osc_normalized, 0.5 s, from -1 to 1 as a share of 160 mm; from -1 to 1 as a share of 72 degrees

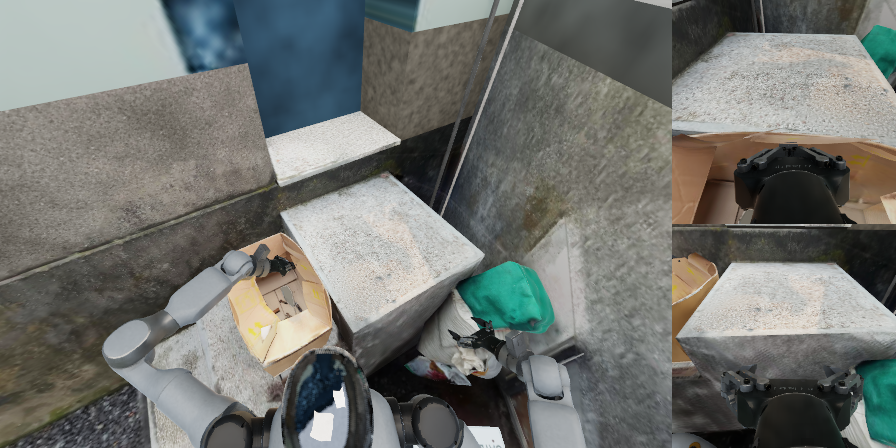R 296 -464 345, 75 29 -59, 37 -93 1, 102. L 596 119 339, 41 -63 -67, -84 -55 0, 0. Camera -75 -17 1319, 67 -3 -74, -7 -100 -2

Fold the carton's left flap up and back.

[0.000, 0.000, 0.000, 0.000, 0.000, 0.000, -1.00, 0.245, -0.462, 0.107, 0.001, 0.002, 0.001, 1.00]
